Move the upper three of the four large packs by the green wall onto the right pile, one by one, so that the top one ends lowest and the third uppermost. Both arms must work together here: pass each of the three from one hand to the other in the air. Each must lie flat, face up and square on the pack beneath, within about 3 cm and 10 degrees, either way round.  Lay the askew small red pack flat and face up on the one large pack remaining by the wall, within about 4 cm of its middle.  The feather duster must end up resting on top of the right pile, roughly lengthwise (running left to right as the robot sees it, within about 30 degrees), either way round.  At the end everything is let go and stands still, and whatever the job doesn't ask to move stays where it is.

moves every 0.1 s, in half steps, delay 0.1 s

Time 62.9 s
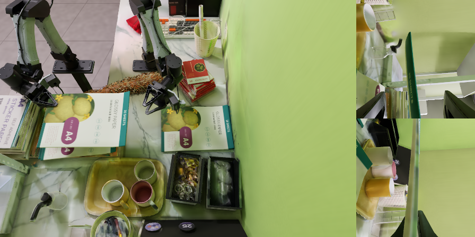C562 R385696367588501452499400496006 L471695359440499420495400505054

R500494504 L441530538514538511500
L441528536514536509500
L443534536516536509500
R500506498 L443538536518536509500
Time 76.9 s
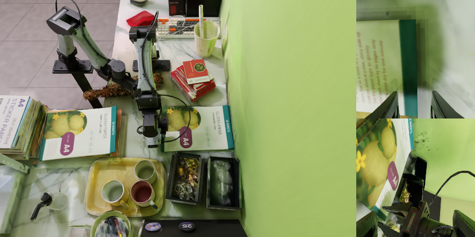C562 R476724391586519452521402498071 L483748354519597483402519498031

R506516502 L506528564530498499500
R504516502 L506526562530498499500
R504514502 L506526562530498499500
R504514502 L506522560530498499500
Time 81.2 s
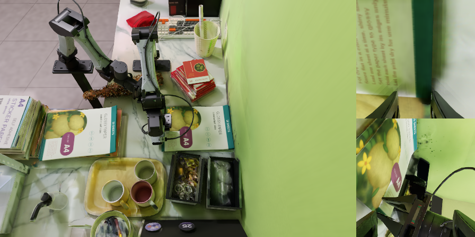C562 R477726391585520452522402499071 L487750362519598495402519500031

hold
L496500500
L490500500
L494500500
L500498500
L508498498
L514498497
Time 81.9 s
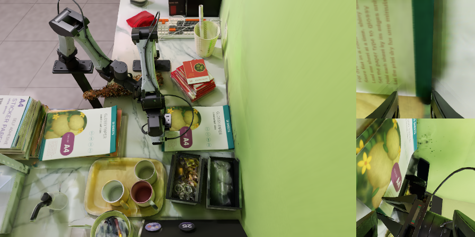C562 R477726391585520452522402499071 L487750362519598495402519500031

L522498497
L528498497500500496500
L536498497500500494500
L542496492498500490500
L544492488495500486500
L546488486495500484500
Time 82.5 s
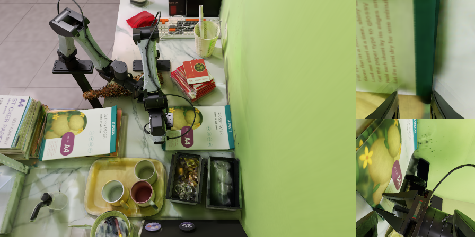C562 R477726391585520452522402499071 L488750363518598498402518501031

L546470486495500486500
L545454484493498486500
L545434478491498486500
L549412478489498486500
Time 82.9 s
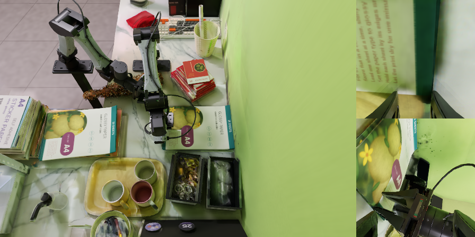C562 R477726391585520452522402499071 L488750365516599501401516502031

L553396474485498487500
L559386470483498485500
L555396472481498483500
L553404472481498483500
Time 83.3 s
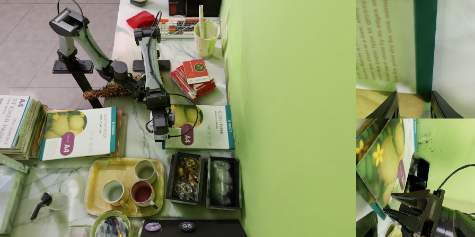C562 R477726391585520452522402499071 L489742365512599504401512502031

L547420476481498481500
L545426474479498481500
L545432472479498481500
L545434470477498481500
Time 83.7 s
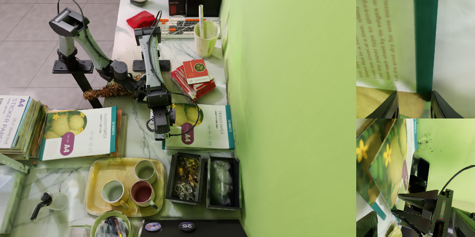C562 R477726391585520452522402499071 L489741366511599506401511502031

L547434466475498479500
L549434464475498479500
L549434464475498479500
L545438466475498479500
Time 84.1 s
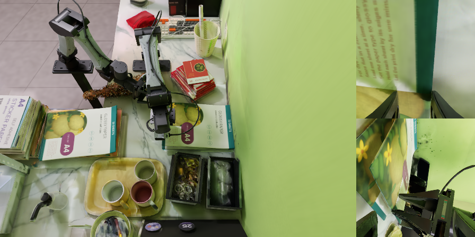C562 R477726391585520452522402499071 L489739365511599504401511502031

L541450474481498481500
L537464475483498481500
L537472475485498481500
L535474475485498481500
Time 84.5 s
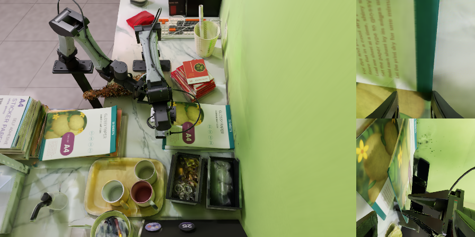C562 R477726391585520452522402499071 L490735365511599502401511502031

L535476477485498483500
L535478475485498483500
L535480475487498482500
L533482477487498482500
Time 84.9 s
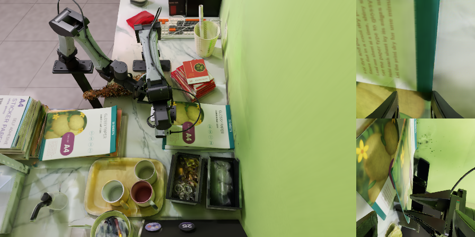C562 R477726391585520452522402499071 L490734365511599501401511502031

L533482477487498482500
L533484477487498482500
L533484477487498482500
L533484477487498482500
L533484479487498482500
L533484479489498482500
L533484479489498482500
L533484479489498482500
L533484477487498482500
L500500500500500500500
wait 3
R508508496
R518518493
R536532487
R551542482
R559528474498498496500
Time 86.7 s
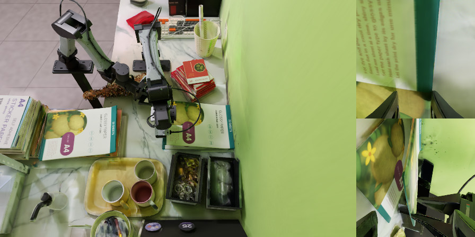C562 R480732391585522453524403498071 L490734365511599501401511502031

R561512470496500494500
R561498466496500494500
R561496464
R559502468
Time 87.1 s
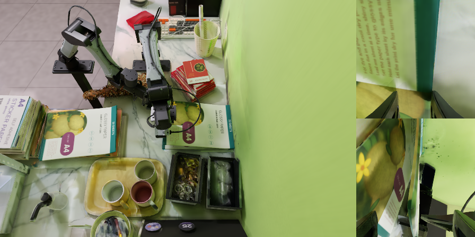C562 R489733386586518453521402500071 L490734365511599501401511502031

R557508470
R539514480
R524516489
R510520496502500504460
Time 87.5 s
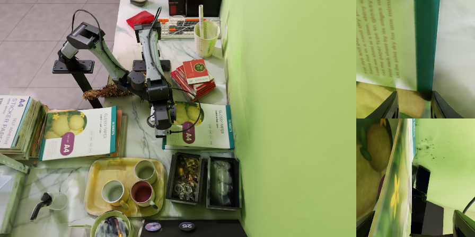C562 R496731382586518453520402500071 L490734365511599501401511502031

R506518496502500504460
R508514496502500502460
R508510496502500502468
R506506498500500500476
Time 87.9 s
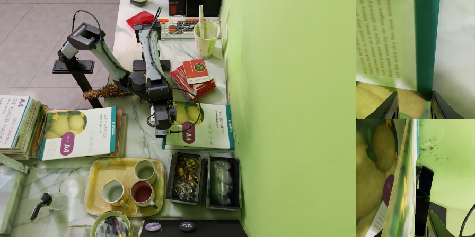C562 R496735382586521453523403498006 L490734365511599501401511502031

R508488496498500496495
R508490498498500498495
R508488498498500498495
R508488498 L494498498
R508490498 L486496499
R508488498 L476478499494500500500
R508490498 L468460501488500498500
R504486498498500496495 L472432501474500499508
R502486498498500496495 L476410503464502501508
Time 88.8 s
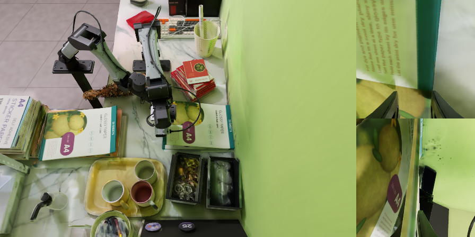C562 R496735382586520453522403498006 L492730365517599498401517500034

R500488498 L466434499468504511506
R486472499500500488495 L454446490467504523506
R472456499499500482495 L443460484467506531506
R456442500499500476495 L431466477464504543505
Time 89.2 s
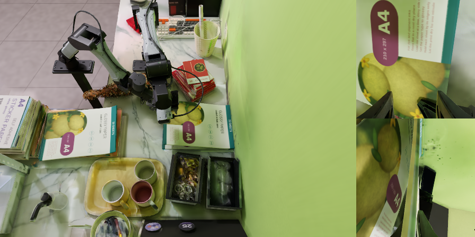C562 R495734382586519453520402499006 L496716368523596483403522493043

R444430500499500472495 L421458469458502554500
R430412499497500472495 L412458461458502558500
R420396499495500472495 L406464460460504560500
R432390499493500474495 L408478461466506555500
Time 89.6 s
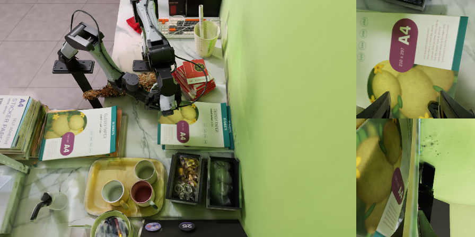C562 R484734383586518453517402493006 L495707366512593466402507484045

R432380501489500472495 L409478463468508555505
R432372505487500472495 L411472463466508553505
R438370508485498471495 L413470463468510551500
R436360508483496469495 L412464461464510551500
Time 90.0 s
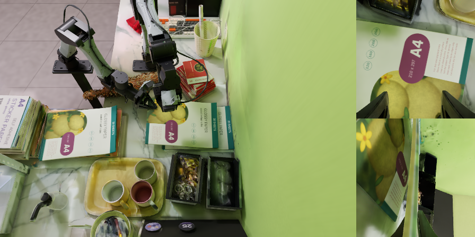C562 R474731384585520452517402490006 L493704365504590457402495479049

R432356507481496467495 L412460461462510551500
R438366508481496469495 L415466463466510549500
R434368507479496469495 L415460463466512549505
R430370507479496471495 L412456461464512551505
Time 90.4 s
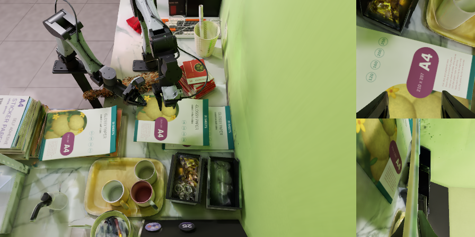C562 R464724384585517451514402489006 L491700364498584446405481475051

R434380509479494473495 L415460463466514549500
R428384503479494473495 L415456465464514549500
R424392501479494475495 L415450463462514549500
R430406505481494479495 L417452465464514545500
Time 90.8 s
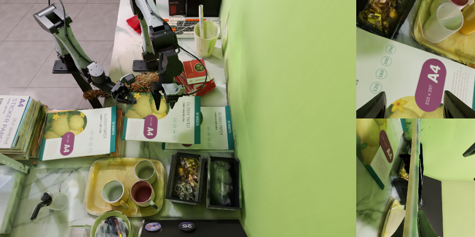C562 R451718382586514450510401490006 L488696361491575435410466473053

R426408503481494479495 L417448465462516545500
R426408505479492481495 L417444465460516548500
R440416510479490483495 L419452469466518543500
R436420508479490483495 L419456473468522545505
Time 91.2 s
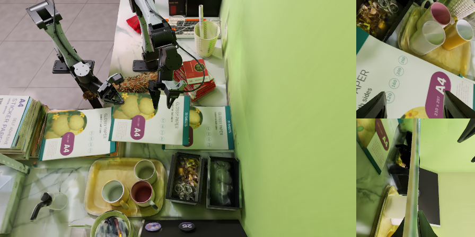C562 R440714379585512449508401490006 L487692360488566426416454472053

R434422511479490485495 L417458477470524547505
R424426513481488487495 L415468485474528551500
R418424509481492487495 L412472489478532553500
R422424509480490489495 L410474493480536555500
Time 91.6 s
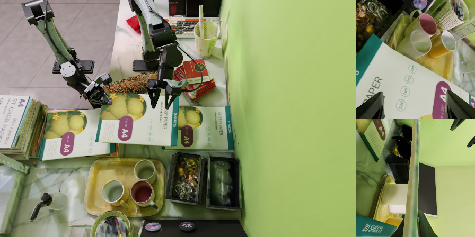C562 R428710377585510448505401490006 L485690359481559421424441474058

R428432511482488491495 L410474497480538555500
R430440511482486493495 L408476502482540555500
R432446511484486493495 L408474504482540555500
R434444509482486495495 L408472506480542555500
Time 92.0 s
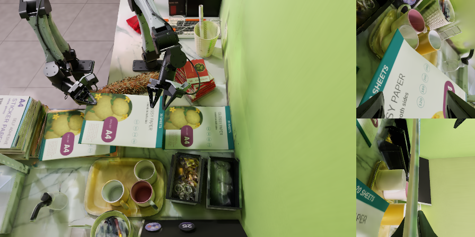C562 R415707374585507448502401490006 L483691359470552420435427477058

R434440507482488495495 L408472508480542555500
R434434503480488495495 L410470509480542555500
R432430499478488497495 L410466511480542555500
R430430497478486497495 L410464513480542555500
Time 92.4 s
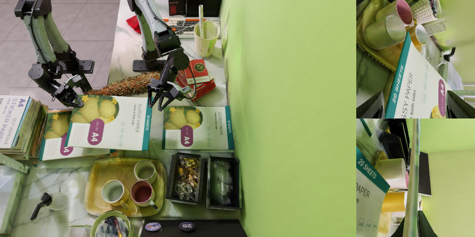C562 R403704370585506447500401489006 L480693359459543419450416481058

R428438497480486499495 L411464517480542555500
R430448499484486501495 L411470519480544555500
R438460500488486500495 L413474521480544553500
R456470506490488500495 L419472521480542547500
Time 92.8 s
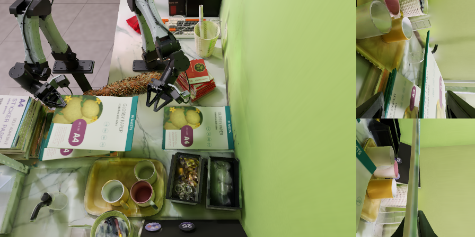C562 R389698366585502448499400495006 L476694360450531419468407484058

R476476511492488500495 L421480521480542543500
R491480514492490502495 L421484523479542539500
R494478512490490502495 L423492525481544535500
R494478510490494502495 L427490523483542527500
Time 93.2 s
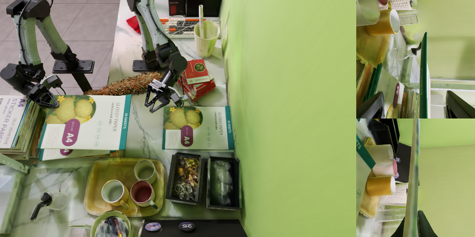C562 R386697366587501451498400494006 L474696360445518419484402490058

R494480508490496502495 L429492523485542523500
R496482508490496502495 L429494525487542521500
R498482508490496502495 L427502527489542520500
R498482508490496502495 L427508529491544520500
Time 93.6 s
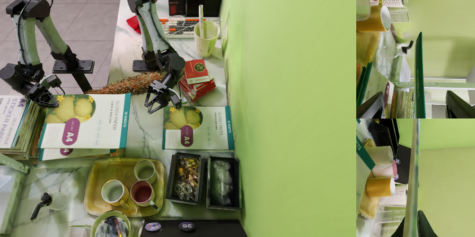C562 R386697367587501451498400494006 L473696360443510418492401494058

R496480506490498502495 L427508531491544518500
R498480506490498502495 L427504533491542514500
R498482504492498502495 L429500533490542510500
R500486504492500502495 L429498533492540506500
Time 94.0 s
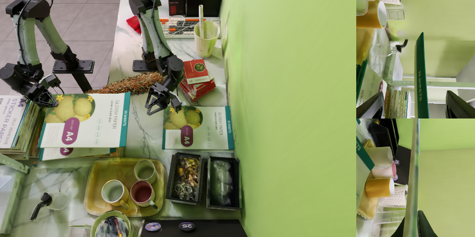C562 R386696367588501452499400496006 L472698360442503419500400496058

R500488504 L431500533494540504500
R500492504 L431506533496540502500
R500496502 L431510533498540502500
L431512533498540500500
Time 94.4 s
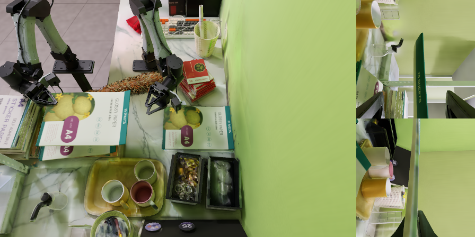C562 R386694368588500453499400499006 L471696360441501420500400499058

R500504500 L439510530500538500500
R500506500 L455504528500530500500
R500506500 L469500523498524500500
R500506500 L479500519498518500500
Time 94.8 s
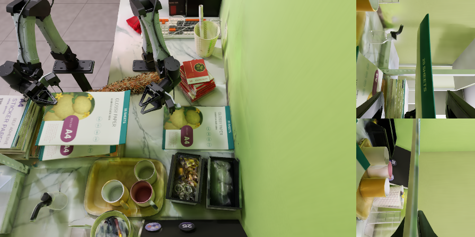C562 R386694368588500453500400499006 L466698362433500426501400499058

R500506500 L485502515500514500500
R500506500 L490502508502508500500
R500504502 L496500504
R500504502
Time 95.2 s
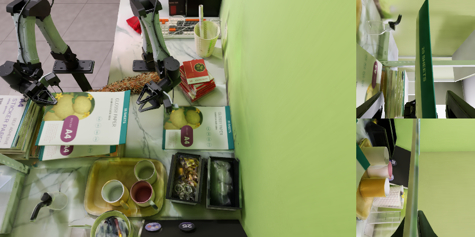C562 R386694368588500453500400499006 L464698364428500430501400499058

R500504502
hold
hold
L502496498
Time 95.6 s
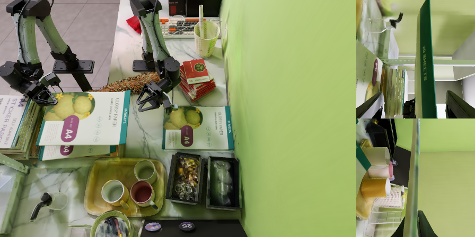C562 R386695368588500453499400499006 L463698364428501431502400497058

L502494498
L502494498
L502492498
L502492498
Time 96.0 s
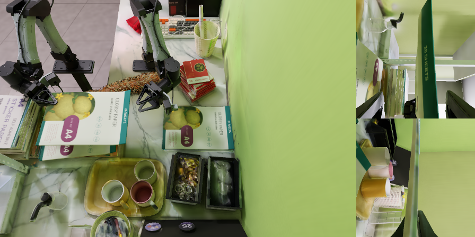C562 R386694368588500453499400499006 L463699364428501431501400497058

L496492494
L490494490498500500500
L471496481498504502493
L459496472500506502493
L453496464500506504489
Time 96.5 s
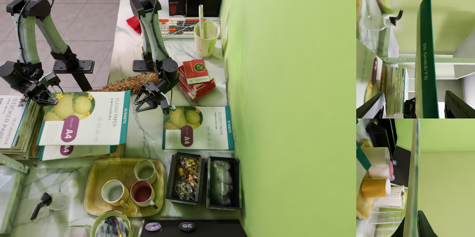C562 R386695368588500453499400499006 L459698363425501433501400498052

L454500458502504504493
L469506463504502504495
L481504471
L495504480504498504460
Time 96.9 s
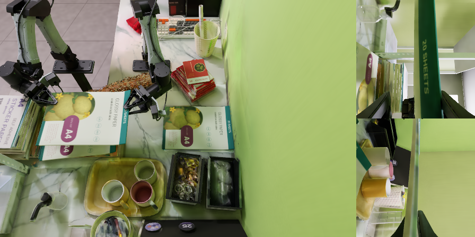C562 R386695368588500453499400499006 L451697359423500437501400499035

L501506484504496504460
L504508488504498504474
L504510488504498504494
L504510488506498504494
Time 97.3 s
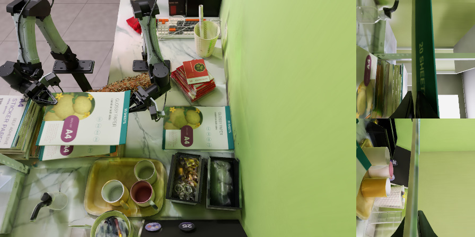C562 R386695368588500452500400499006 L451697358423500437501400499006

L504508488506496504494
L504508490506496504494
L506508494506496504494
R502500500502498500540 L506508494506496504494
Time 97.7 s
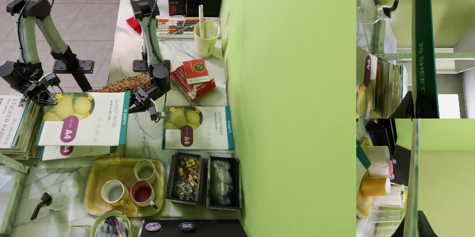C562 R385695368588500452500400499006 L451697358422500437501400499006

R502500500502498498540 L506508494506496504494
R497502514502504498535 L504502496
R491506526504510498508 L498488504494502498494
R486510543506516500507 L494480510490504496494
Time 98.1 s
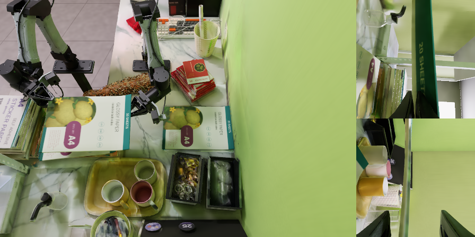C562 R385693370587499451499400501051 L452701356425502434504400492006

R480508549506520500500 L494480510490506496494
R478514545508524500505 L494482510490506496494
R476522541510524498500 L494482510490506496494
R475526537512524498500 L492482510490504496494
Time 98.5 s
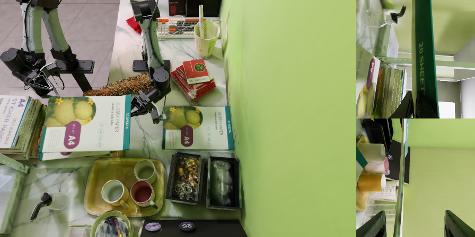C562 R383691379583498444500400504057 L452700356425502434504400492006

R475526535512524498500 L494486508492504496494
R479522529512522498500 L482506513494500494494
R483522525512520496500 L471528515496496492494
R486524511514514495500 L455554522498492488494
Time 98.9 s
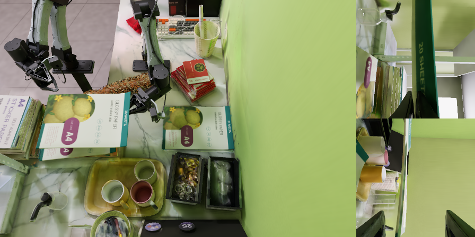C562 R381689386577498436501400505057 L450699358423500436501400498006

R488526500516510495500 L445566524499488486494
R490524494516508495500 L455562520497486484494
R490520494514506495500 L460560514495482482494
R492514494510506498500 L464560509493480482494
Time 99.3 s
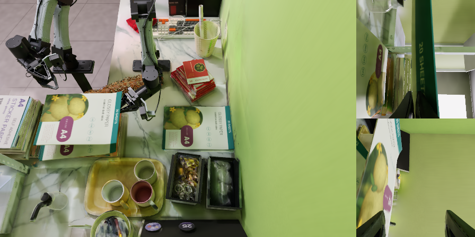C562 R380690388575498434500400503057 L439708364423506437495400497006

R492512494508506498500 L474550503493480486494
R494510494508504498500 L478552497494484490494
R494508494508506498500 L488552488494486492494
R492508494508506498500 L491552484496486494494
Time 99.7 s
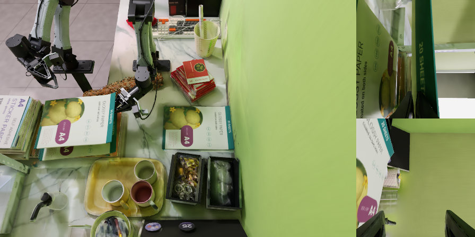C562 R380690388575499434500400502057 L432715366426509434489401499006

R492506494508506498500 L496550488498488496494
R492506494508504498500 L494538490496490498494
R492508492508504498500 L494530492494492500494
R492506492508504498500 L496528492496494500494
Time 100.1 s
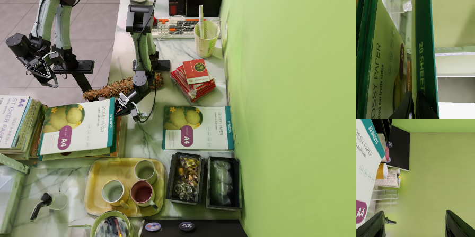C562 R380689389574499433500400502057 L431722365428510432488401498006

R494504492508504498500 L498522494498494500494
R494502492506504498500 L500520496498494500494
R494500492506504500500 L500520496498494500494
R492500492506504500500 L498528496
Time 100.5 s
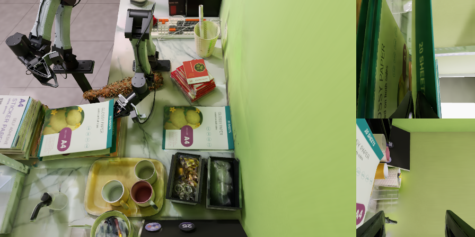C562 R380689389574499433500400501057 L430724365428509431488401500006

R492500492506504500500 L500530498
R492502492504504500500 L500524500
R494506492504504500500 L502518500
R494506492 L504512498
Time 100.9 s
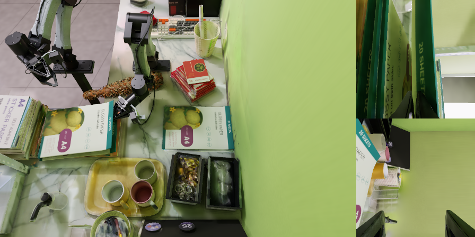C562 R380688389574499433499400501057 L429726365428509431487401500006

R494506492 L504514498
R494506490506504500500 L504516498
R494506490 L504516498
R494504492 L504516500
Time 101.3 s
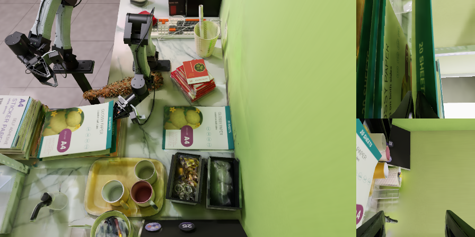C562 R380688389573500432500400499057 L429727364429509430487401500006

R496504494 L502508500
R498502498
hold
hold
